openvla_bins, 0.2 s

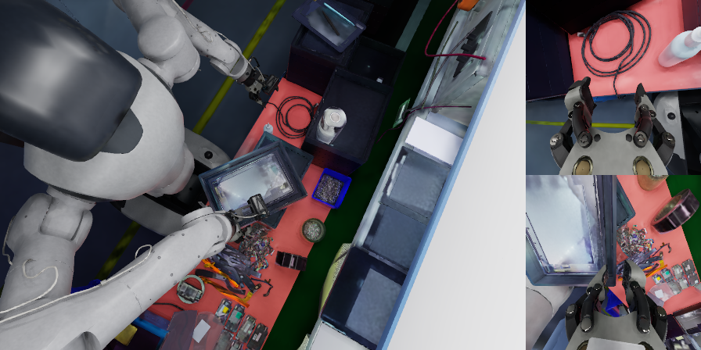R -66 156 847, 29 9 95, 42 88 -21, 25. L 28 -318 1115, 65 38 66, -55 83 6, 71. Camera 1098, 0 -23 -97

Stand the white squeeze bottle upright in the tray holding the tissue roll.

128 128 128 128 128 128 56 105 178 107 102 106 153 152
